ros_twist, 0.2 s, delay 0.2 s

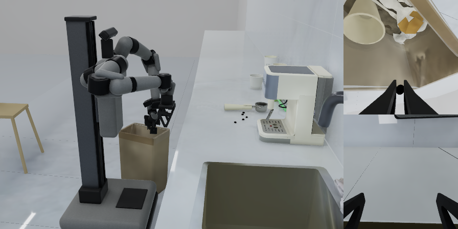R 308 -190 -15, 0 -1 -100, 3 100 -1, 89. L 120 386 -290, -35 44 -83, -91 -35 20, 9. Camera 484 -1691 573, -9 93 -34, 99 10 0

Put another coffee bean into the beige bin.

right_twist: {linear: {x: 0.000, y: 0.000, z: 0.000}, angular: {x: 0.00, y: 0.00, z: 0.00}}
right_gripper: {position: 0.089}
left_twist: {linear: {x: -0.006, y: 0.003, z: 0.017}, angular: {x: 0.01, y: 0.01, z: 0.01}}
left_gripper: {position: 0.005}
